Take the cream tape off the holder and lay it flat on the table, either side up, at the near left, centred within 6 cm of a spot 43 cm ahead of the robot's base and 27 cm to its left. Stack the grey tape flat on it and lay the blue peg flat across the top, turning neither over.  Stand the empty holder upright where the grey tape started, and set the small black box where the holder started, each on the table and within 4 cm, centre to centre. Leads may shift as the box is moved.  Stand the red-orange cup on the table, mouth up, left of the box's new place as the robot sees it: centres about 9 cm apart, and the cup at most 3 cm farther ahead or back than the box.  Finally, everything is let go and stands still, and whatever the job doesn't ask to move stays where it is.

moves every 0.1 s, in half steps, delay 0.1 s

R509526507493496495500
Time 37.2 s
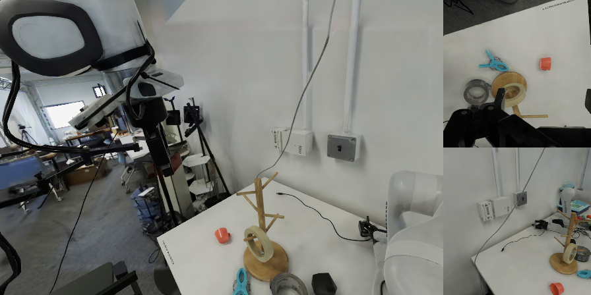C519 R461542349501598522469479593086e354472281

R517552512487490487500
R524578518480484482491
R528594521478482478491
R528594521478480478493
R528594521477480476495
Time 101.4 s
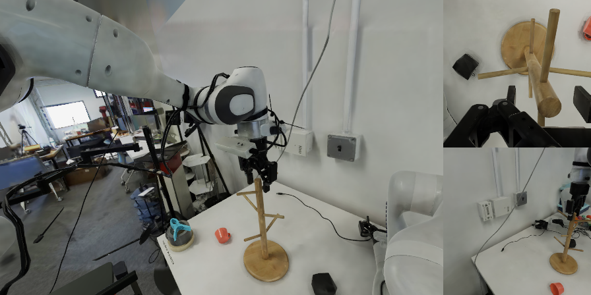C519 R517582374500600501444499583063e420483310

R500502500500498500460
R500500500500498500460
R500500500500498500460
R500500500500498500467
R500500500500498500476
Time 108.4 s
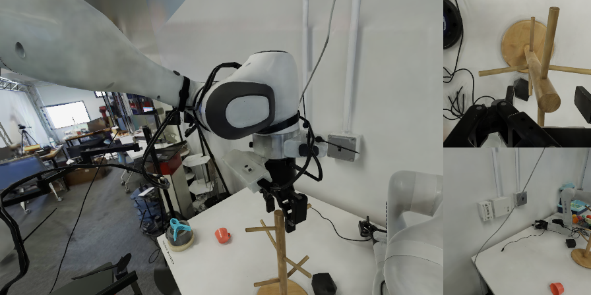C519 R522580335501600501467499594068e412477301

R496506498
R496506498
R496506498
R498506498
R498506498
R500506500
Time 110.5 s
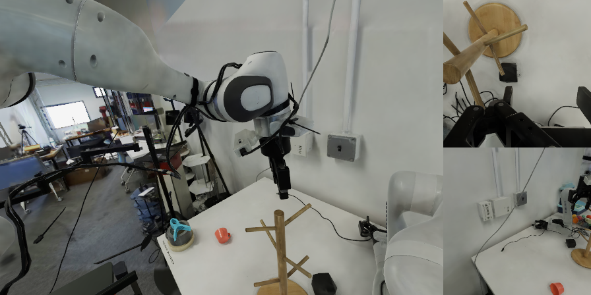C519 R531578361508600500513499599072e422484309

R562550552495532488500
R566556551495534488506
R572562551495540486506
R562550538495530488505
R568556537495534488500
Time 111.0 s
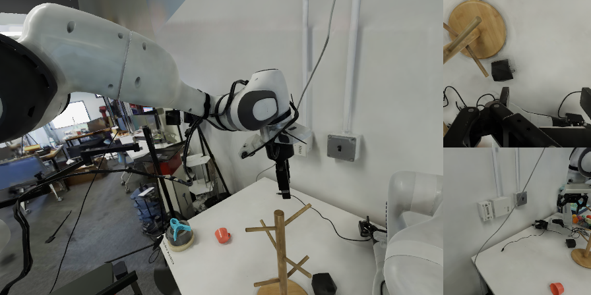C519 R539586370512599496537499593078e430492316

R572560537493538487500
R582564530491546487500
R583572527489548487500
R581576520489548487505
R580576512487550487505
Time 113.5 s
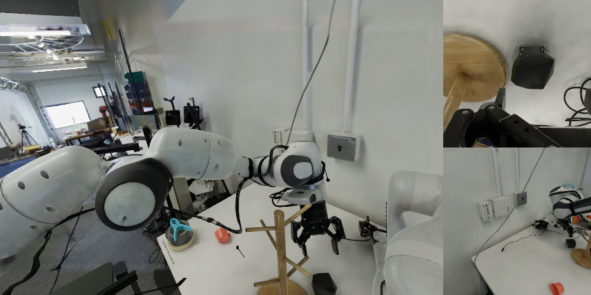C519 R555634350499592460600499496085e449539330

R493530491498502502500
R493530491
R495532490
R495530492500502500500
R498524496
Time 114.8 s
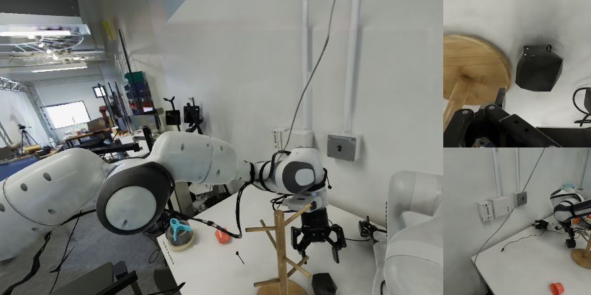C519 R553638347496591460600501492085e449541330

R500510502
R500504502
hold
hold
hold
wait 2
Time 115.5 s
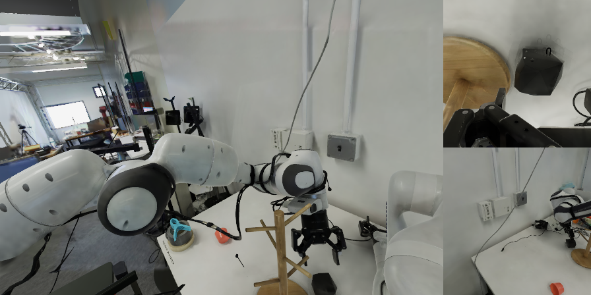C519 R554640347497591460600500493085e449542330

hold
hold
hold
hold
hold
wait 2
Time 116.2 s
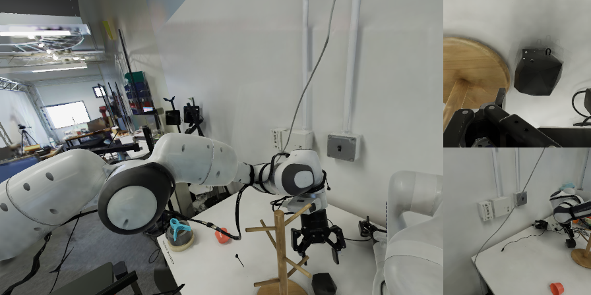C519 R554640347498591459600500493085e449542331

hold
hold
R499522490
R498544482
R498540482
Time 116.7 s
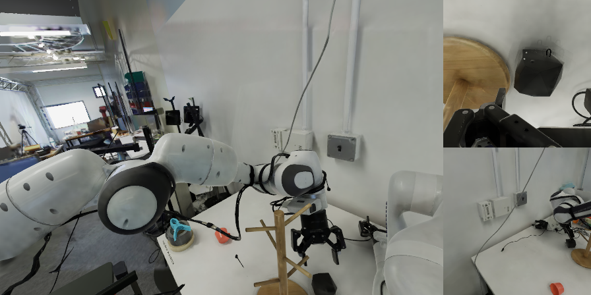C519 R553641347498591459600500494085e449542330

R498548480
R500548480
R502546482
R502542484
R505534487
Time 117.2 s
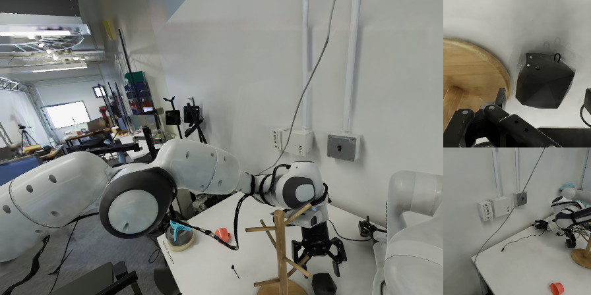C519 R552649343497591459600500494085e449544330

R505528491
R505524493
R505522493
R505522493502504498500
R505524493
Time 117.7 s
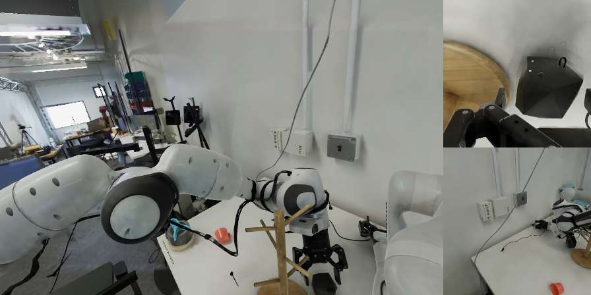C519 R552653342497591459600500494085e450546329

R505522493
R506518495
R506512497
R506508499
R506506501
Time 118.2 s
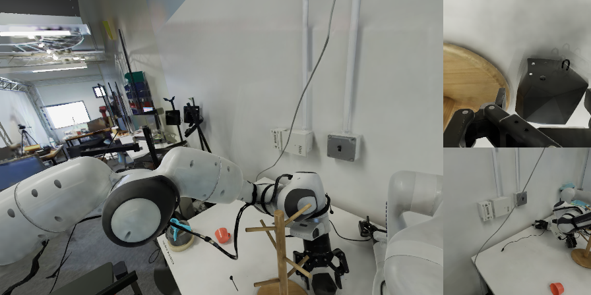C519 R552655340497591459600500494085e450547329

R504506502
R504506502
R504506502
R504506502
R504506502
R504506502
R504506502
R504506502
R504504502
R504504502
R504502502
R504502504
R504502504
R504502504
R504502504
R504502504
R504502504
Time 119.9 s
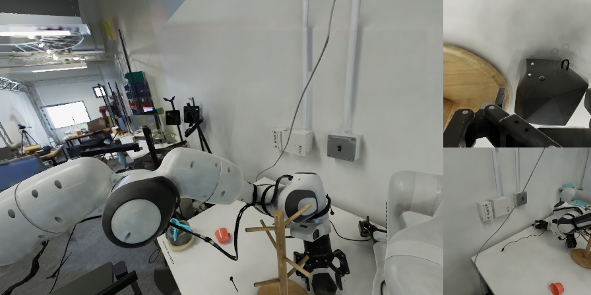C519 R553656340497591459600500493085e450547329

R502502504
hold
hold
hold
hold
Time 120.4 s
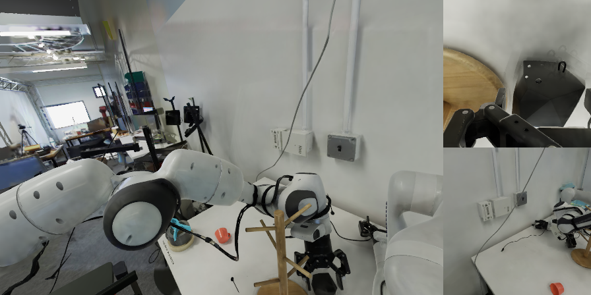C519 R553656341498591459600499493085e450548329

hold
hold
hold
R498498498498500502460
R498498498498500502460
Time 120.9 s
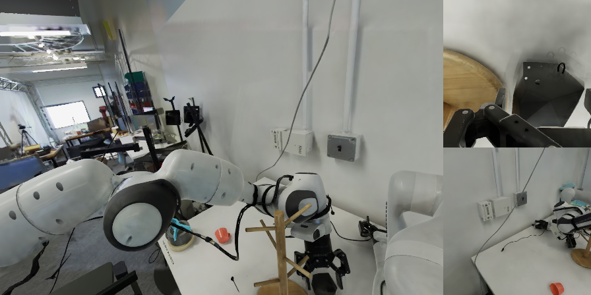C519 R553656341497592460600499492082e450549328

R498498498498500502460
R500500498498498500460
R500500498498498500460
R500500498498498500460
hold
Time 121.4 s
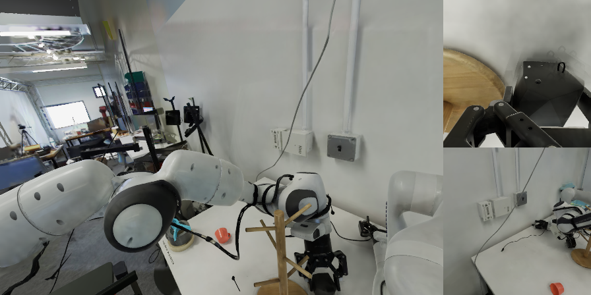C519 R553656341497591459600500492072e450548329

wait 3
R498472500
R498444500
R476418523498504500490
R450400541498508502490
R424418558498514502490
R404444566498516504490
R396470565498518504490
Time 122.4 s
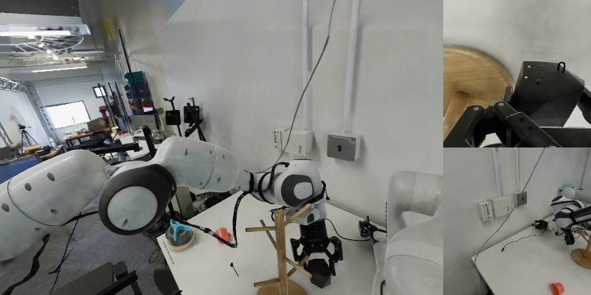C519 R549645349497591460599498488072e448541332

R395488557498522504490
R397494551498526504490
R400492547500528502490
R400488547500528502490
R400484547500528502490
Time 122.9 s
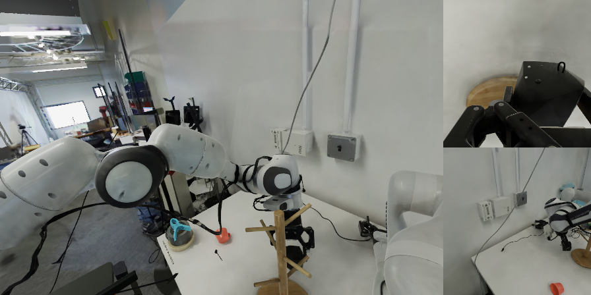C519 R534647362491591460597499475072e443534339

R400484547500526502490
R408496540500524502490
R419506531500520502490
R434512521500516502490
R447512514500512500490
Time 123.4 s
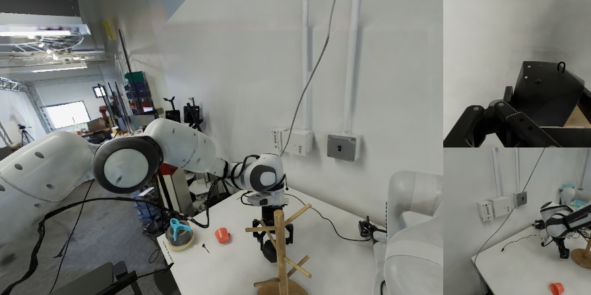C519 R521649371485591461593500463072e439531343

R461506508502510500490
R472508505502508498490
R482508502504506498490e484484516
R486510499e484490516
R492512497
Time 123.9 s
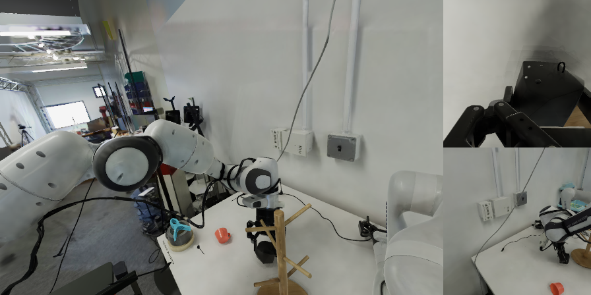C519 R516652373482591462591501459072e438531344

R495514494
R497516494
R497514494
R499508494
R502502496e487496513
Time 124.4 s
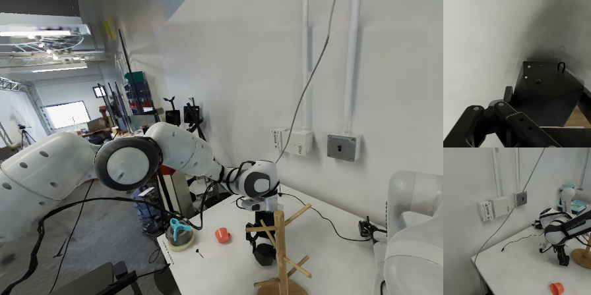C519 R515656373482591462591501459072e437532346

R502498496e487494513
R502496496
R502496498
R502496496
R503496494
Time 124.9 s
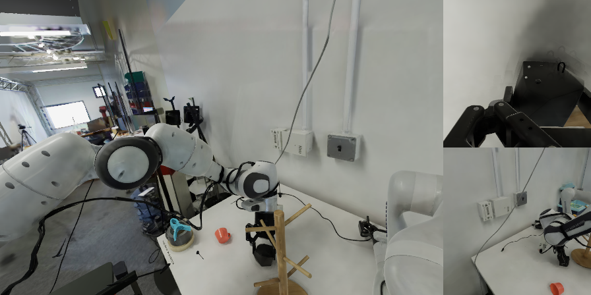C519 R515656373482591462591500458072e437532347

R503496494
R503496494
R502496496
R502496496
R500496496
R498496496
R496496496
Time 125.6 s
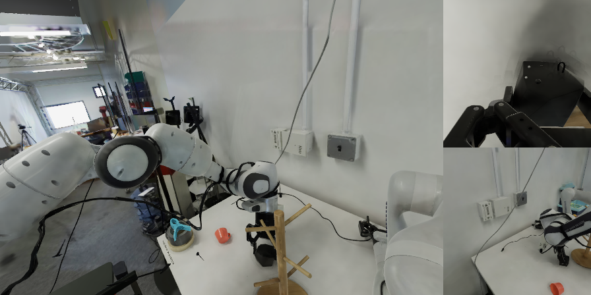C519 R516656373484591462591499459072e436532347

R496494496
R496494496
R496494496
R496494496
R496494496
R496494498
R496494498
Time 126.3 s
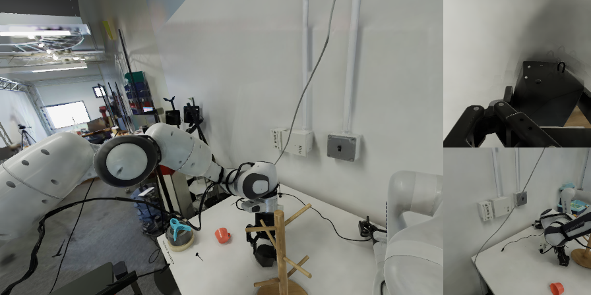C519 R516656372484591462591499459072e436532347

R498494500
R498496502
R498496502
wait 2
R500500502
R500504504
R500506504
R500510504
R500508504500500500515
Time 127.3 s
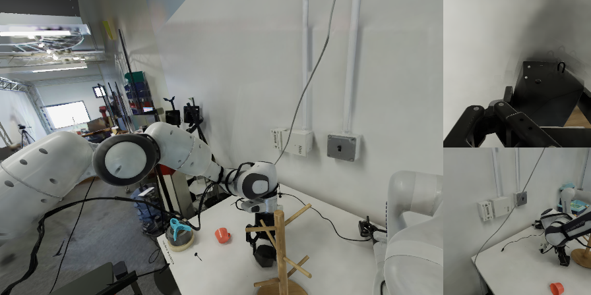C519 R515656372484591462591499459072e436531347

R500508504500500500515
R500508504500500500515
R500508504500500500509
R500508504
R500508504
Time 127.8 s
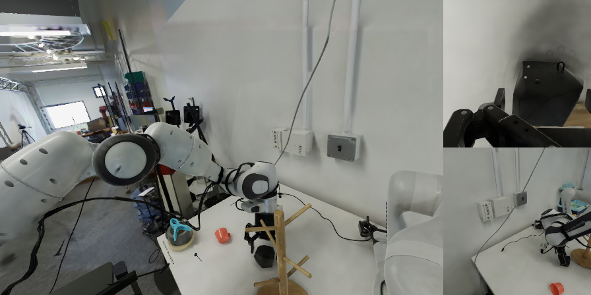C519 R515656372484591462591500459086e436531347

R502508504
R502506504
R502506504
R504504504
R504504504
R510476515
R515450525
R513414547498498500500
R508386561496496502500e484492516
R485402572490488505500e475504529
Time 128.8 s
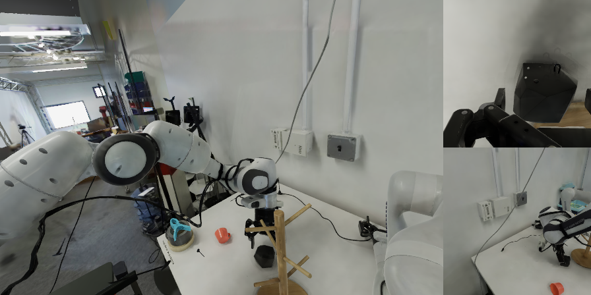C519 R517649377484591463592500460086e434531349

R466432576485482506500
R450466578481476506500
R463488550485482506500
R468502542482480502500
R470504535478476502500
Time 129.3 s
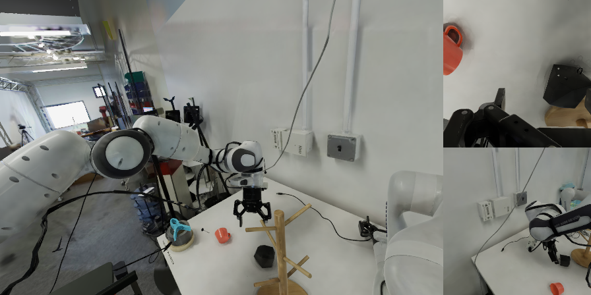C519 R508640391485589457595502469086e429531354

R464502542476474503500
R453500551474468501500
R447502554472466499500
R454500545474468499500
R452500541474468497500
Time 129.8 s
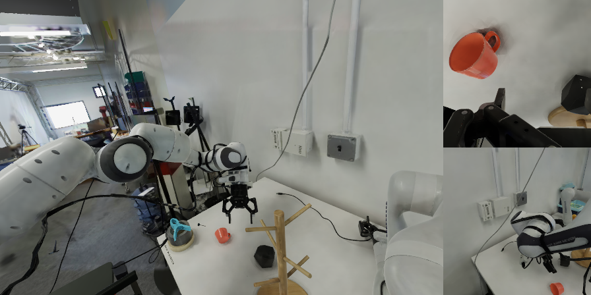C519 R495641402492582443599502488086e423538361

R452500537474466497500
R463496528476472497500
R459496530476470497500
R457494535473468495500
R463494532475470495500
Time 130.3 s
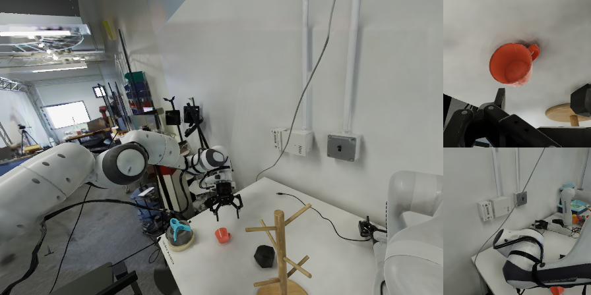C519 R484642409502575434600501505086e415543367

R465496530477472492500
R472498525479476492500
R482496520481480492500
R490494515485482494500
R497494512487486493500e483542506
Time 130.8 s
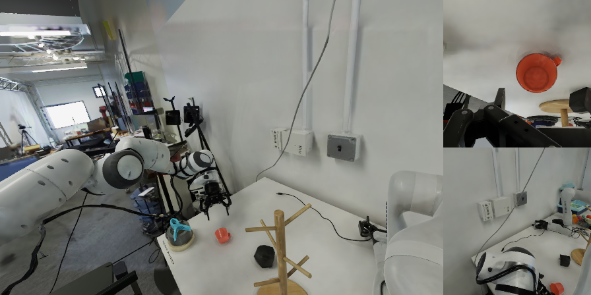C519 R474644415514568428598501520086e408549371

R505490506489490493500
R508494499491492495500
R506500495492494497500
R503504490492494497500
R503508488492494497500e490502503
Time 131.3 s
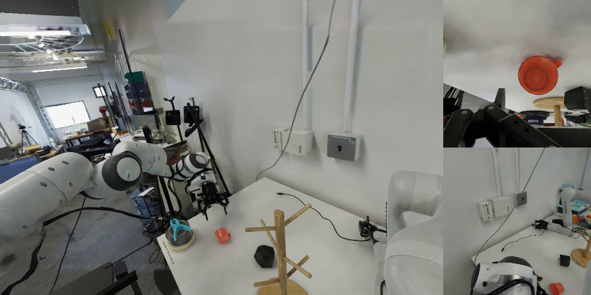C519 R472644416519564426597501526086e405552372

R501508488491492495500
R505504489493494495500
R509498493495494494500
R514492495495496494500
R515490494497496494500
